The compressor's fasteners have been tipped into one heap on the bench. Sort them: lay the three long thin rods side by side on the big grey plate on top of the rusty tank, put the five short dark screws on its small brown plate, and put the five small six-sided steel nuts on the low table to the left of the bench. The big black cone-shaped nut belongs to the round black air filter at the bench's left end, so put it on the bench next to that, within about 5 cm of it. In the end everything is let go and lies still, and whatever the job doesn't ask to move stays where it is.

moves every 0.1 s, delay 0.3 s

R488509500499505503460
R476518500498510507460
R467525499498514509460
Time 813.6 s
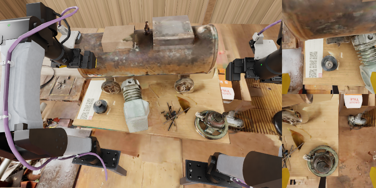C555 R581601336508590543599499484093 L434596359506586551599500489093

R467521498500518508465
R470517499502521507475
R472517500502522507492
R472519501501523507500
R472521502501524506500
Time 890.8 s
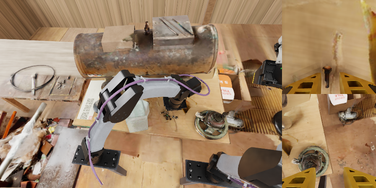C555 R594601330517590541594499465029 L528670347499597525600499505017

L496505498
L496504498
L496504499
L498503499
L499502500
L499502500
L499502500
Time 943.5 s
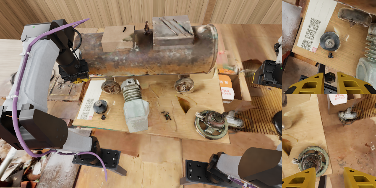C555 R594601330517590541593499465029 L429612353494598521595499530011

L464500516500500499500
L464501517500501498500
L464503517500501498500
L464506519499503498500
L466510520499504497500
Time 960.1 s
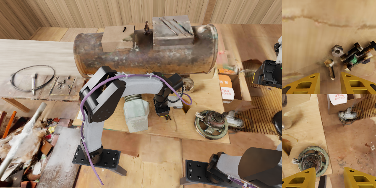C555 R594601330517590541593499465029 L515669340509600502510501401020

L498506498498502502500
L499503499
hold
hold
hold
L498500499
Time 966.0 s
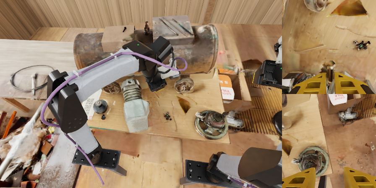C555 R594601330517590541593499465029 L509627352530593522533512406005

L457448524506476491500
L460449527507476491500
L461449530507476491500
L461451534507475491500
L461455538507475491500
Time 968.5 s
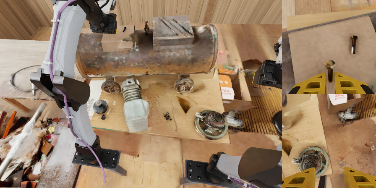C555 R594601330517590541593499465029 L463587398517577561597498475005

L493508520503496502500
L493508520503497502500
L493508519503497502500
L493508519503497502500
L493508519502496502500
L493508519502496502500
L493508519502496502500
L493505517503497502500
L495500512504498501500
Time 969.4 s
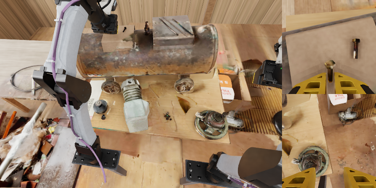C555 R594601330517590541593499465029 L464589400517578560597498476005

L497499507
L499501504
L499501501
L499502500
hold
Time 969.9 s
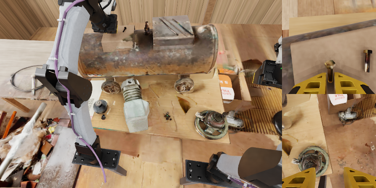C555 R594601330517590541593499465029 L462591404515577562598499478005

L499499498
L499499497
L499499497
L499499497
L499499497
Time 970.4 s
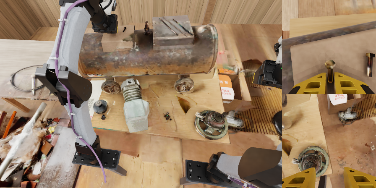C555 R594601330517590541593499465029 L462591405514576563598500478005

L499499497
L499499497499500500514
L499499497499500500511
L500499497499500500506
L501499497
L501499497
L501499497
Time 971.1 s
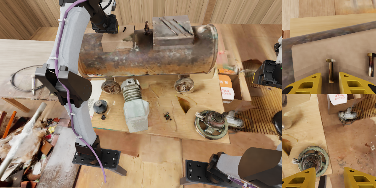C555 R594601330517590541593499465029 L462591405514577563598500479016

L500494495501500500500
L500490493
L499481488504500499500
L499472485506500499500
L506468477507501498504
L513467470506503497500
L522476464502504496507
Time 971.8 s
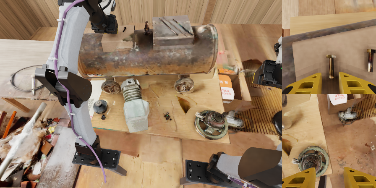C555 R594601330517590541593499465029 L461591404514577562598500479016

L530488461498505496500
L533500462494505497500
L532512464491504498500
L530517466490504498500
L528519466489503499500
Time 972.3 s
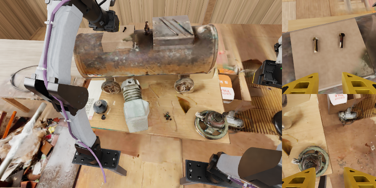C555 R594601330517590541593499465029 L467581391519574564597498474023

L527519468490503499500
L528521470490503499500
L527525470490503500500
L527527473491503500500
L527527474492503500500
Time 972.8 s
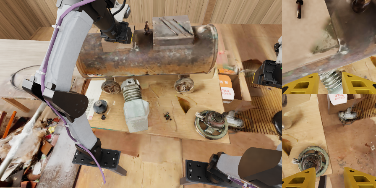C555 R594601330517590541593499465029 L478588378524583551594493467023

L527526476494503500500
L529524478496503499500
L530524480497503499500
L530523481498503498500
L529524482499503498500
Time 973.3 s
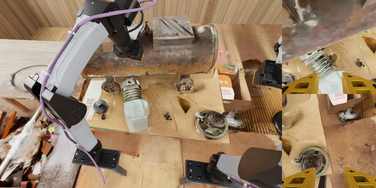C555 R594601330517590541593499465029 L488601366523591535592492462023

L529525481500503498500
L530524481500504497500
L530524482501504497500
L530525483501503497500
L530526482500503497500
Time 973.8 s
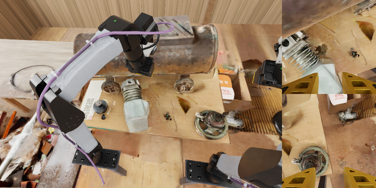C555 R594601330517590541593499465029 L497613355522594526589491456023

L531528484500502498500
L532530486499502498500
L532533488499501499500
L532540491497500501500
L532548493496499503500
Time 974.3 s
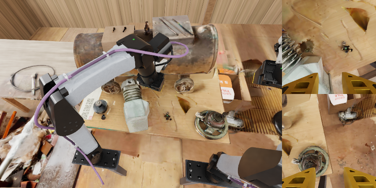C555 R594601330517590541593499465029 L506624346522595520586491450023

L532551495496499504500
L529552496496498505500
L527550498496497505500
L523547500497497505500
L519538501498497504500
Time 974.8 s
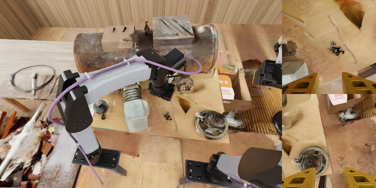C555 R594601330517590541593499465029 L516636341520597516585491449023

L515531501
L513526501
L511525501
L507528499
L505530498499499503500
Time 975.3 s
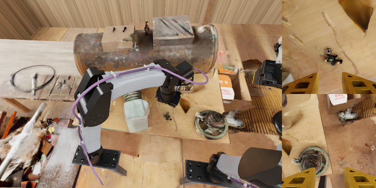C555 R594601330517590541593499465029 L522649341514598512587493451023

L504528497499500503500
L504527497
L503526497
L503526496499500503500
L503524496499500503500
